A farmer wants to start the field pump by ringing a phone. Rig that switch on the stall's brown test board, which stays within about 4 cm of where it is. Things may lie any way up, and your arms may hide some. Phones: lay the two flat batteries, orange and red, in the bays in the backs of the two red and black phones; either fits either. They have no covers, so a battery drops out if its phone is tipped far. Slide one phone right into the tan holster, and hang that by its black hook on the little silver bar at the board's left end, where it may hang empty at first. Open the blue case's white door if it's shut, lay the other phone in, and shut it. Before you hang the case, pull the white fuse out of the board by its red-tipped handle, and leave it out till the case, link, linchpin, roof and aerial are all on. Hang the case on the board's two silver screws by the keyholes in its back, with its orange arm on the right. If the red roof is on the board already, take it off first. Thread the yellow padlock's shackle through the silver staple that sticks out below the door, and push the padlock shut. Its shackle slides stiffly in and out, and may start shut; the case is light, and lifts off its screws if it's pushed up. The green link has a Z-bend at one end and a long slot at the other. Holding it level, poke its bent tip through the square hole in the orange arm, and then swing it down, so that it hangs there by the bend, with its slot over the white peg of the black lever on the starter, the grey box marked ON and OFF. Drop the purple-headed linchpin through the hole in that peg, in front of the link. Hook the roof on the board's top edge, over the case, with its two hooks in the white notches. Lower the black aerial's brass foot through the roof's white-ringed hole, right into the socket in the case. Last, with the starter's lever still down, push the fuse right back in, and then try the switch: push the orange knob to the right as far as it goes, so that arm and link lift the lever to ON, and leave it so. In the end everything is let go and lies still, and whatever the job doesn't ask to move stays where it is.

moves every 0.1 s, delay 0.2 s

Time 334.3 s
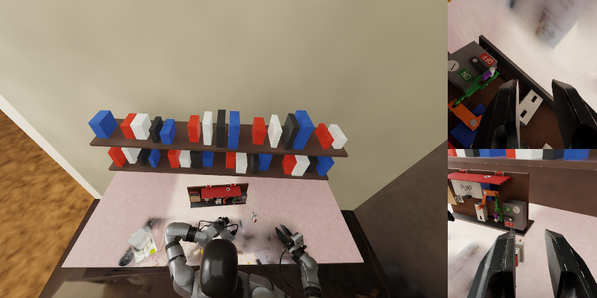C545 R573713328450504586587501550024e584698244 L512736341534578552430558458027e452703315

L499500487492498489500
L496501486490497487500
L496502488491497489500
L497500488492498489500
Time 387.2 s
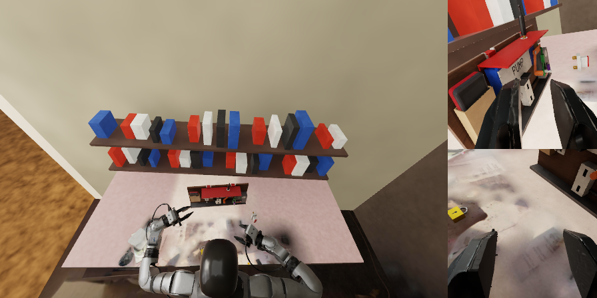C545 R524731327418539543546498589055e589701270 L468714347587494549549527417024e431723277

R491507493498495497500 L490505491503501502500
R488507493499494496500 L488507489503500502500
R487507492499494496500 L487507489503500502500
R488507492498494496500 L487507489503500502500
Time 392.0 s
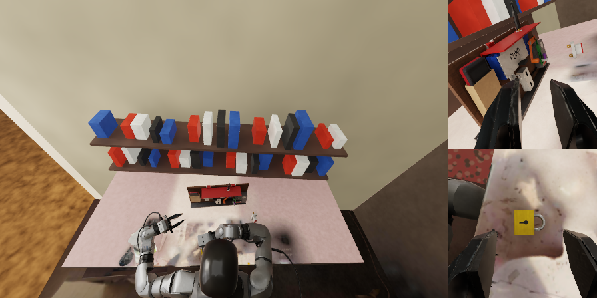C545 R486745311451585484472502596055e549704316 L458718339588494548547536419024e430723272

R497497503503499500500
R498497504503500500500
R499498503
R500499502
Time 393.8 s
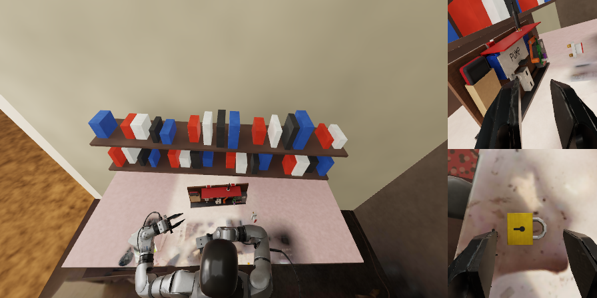C545 R483754311452586486472500596055e547708315 L458718339588494548547536419024e430723272

R499508498
R499508499
R499508498
R499508498
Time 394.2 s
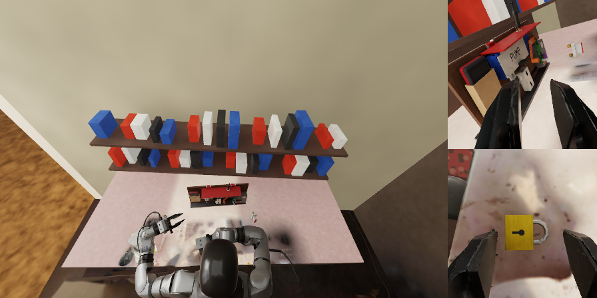C545 R483756311452586486473500596055e546710314 L458718339588494548547536419024e430723272

R499505498
R500503498
R500502498
R501502498
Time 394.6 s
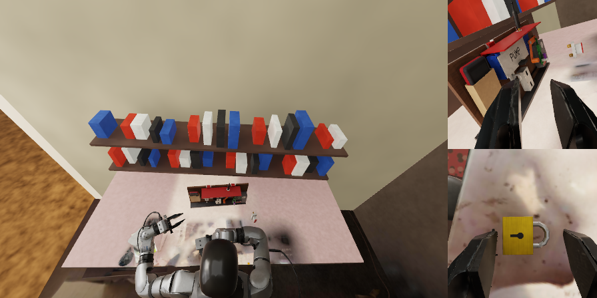C545 R482758311451586486473500596055e546710314 L458718339588494548547536419024e430723272

R501503498
R501502498
R501502499
R502502499
R502502499
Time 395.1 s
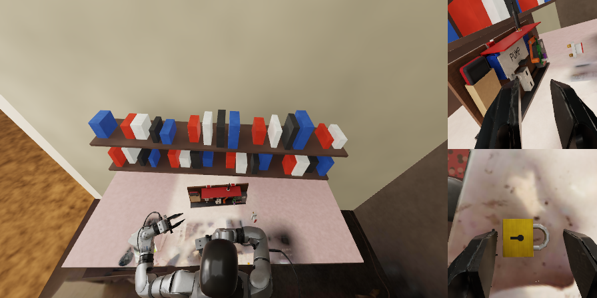C545 R482758311451586486472500596055e546710314 L458718339588494548547536419024e430723272

R502502499
R502502499
R502502499
R502502499
R502502499
R502502499500500499471
R502502499500500499471
R502502499500501499483
R502502499500501499489
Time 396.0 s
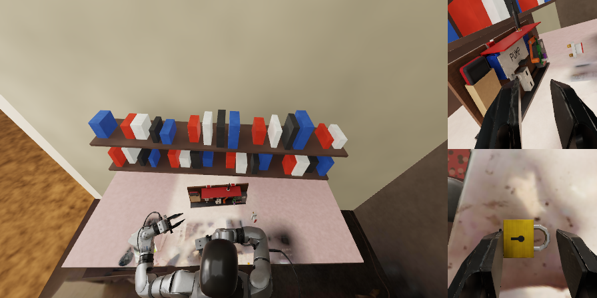C545 R482758311450586486472500596040e546711314 L458718339588494548547536419024e430723272

R501501499500500499489
R501501500500500499489
R501502500
hold
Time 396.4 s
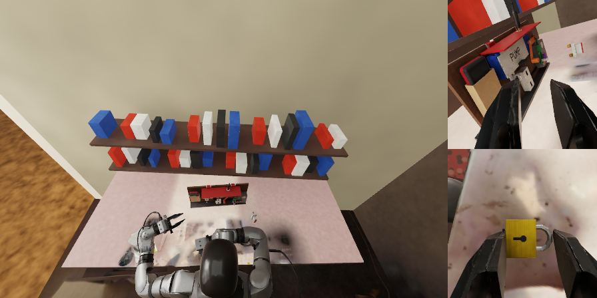C545 R482758311450586487473499596038e546711314 L458718339588494548547536419025e430723272

hold
R501501499
R501501500
R501501500
R501501500
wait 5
R501502500
R501495500 L505500499502502500525
R502489500 L510501499504504501525
R502484500501499500490 L514501498505506502513
R498479501 L516503498504507503500
R495476501502498503490 L516503498504507502500
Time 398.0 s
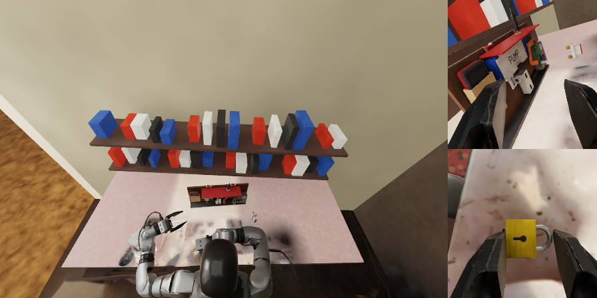C545 R484757310453587486473501596038e546710314 L461718339589492545544539419049e431724273

R496479501501499503490 L514503498504505502500
R498484502503497504490 L514503497504506502500
R499487503505495504490 L516503497505507503500
R498487504507493505490 L519502497506508503500
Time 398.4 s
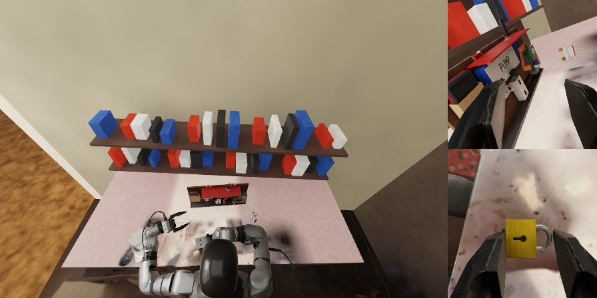C545 R484752311453587487472499596038e546707315 L464719339592492539539543418049e432725275

R498488504508492505490 L519504496506508503500
R497490504507494505490 L515503497505507502500
R497490504507494505490 L515503497505507502500
R498490505508493505490 L516504497505507503500e502500508
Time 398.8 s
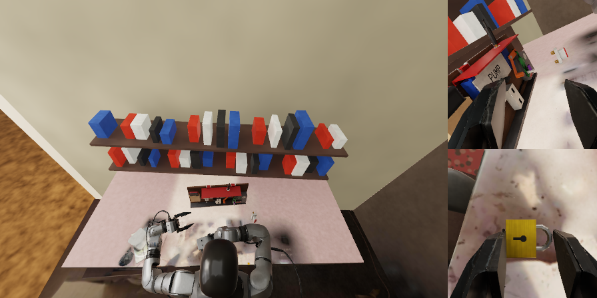C545 R485750311452587489466493594038e549705315 L470719337595492531531549419049e433727278

R500489506509492506490 L519504496506508504500e502500509
R499489505510491506490 L519504496506509504500
R497491503507493505490 L513502498504506502500
R497491503507493505490 L513505497504506502500
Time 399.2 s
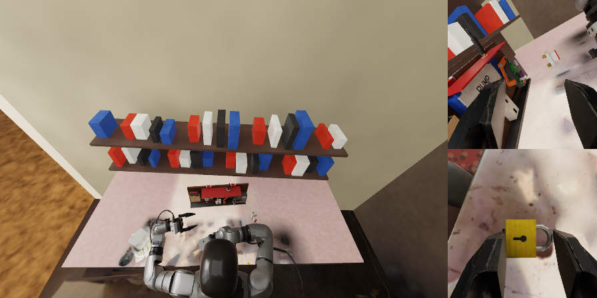C545 R487749312450586492460485590038e552703315 L475720336597493523523556420049e434727280

R498491505508493505490 L515505497504506503500
R499490506509492505490 L518505498506508504500
R499489505509491505490 L519505497506509504500
R498491504507494505490 L514504498504506503500e501496509
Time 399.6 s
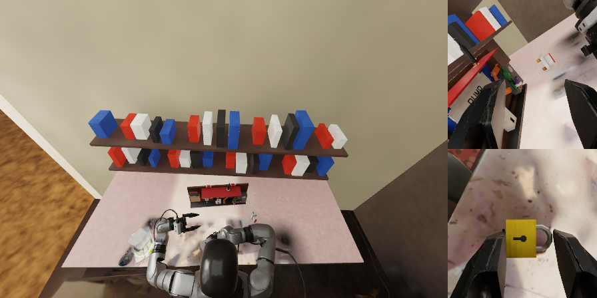C545 R488748313448585494454478586038e555701315 L479721335599495516516560422049e436728283

R497491503507494505490 L514504498503506503500e499495508
R497491503507493505490 L516503498504506502500
R499491505508493505490 L519502499505507501500
R499490504509492505490 L519504499505507503500
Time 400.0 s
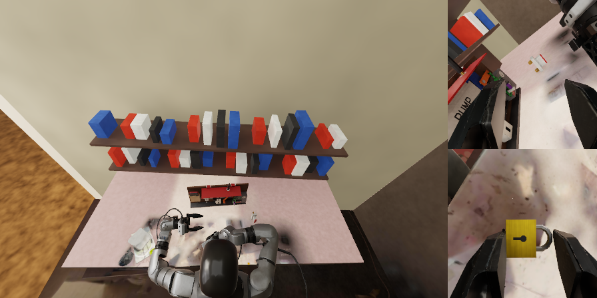C545 R489746314446584496449471581038e557700314 L484723335600499508507565424049e437728286

R499490504509492505490 L518504499504507504500
R499490504508492504490 L518504498504507504500
R499490504508493504490 L518503497504508504500e503496512
R499490504508493504490 L519503497504508504500e503495513
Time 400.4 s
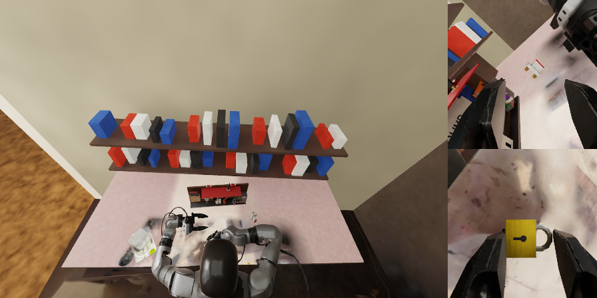C545 R490745315443582499444463574038e560698313 L490724334600501501500569428049e439728290

R499490503508492505490 L519503497504507503500
R499490504508492505490 L520502497504507502500
R498491503507494504490 L515502498503505502500
R500490504510491505490 L509500499502503501500
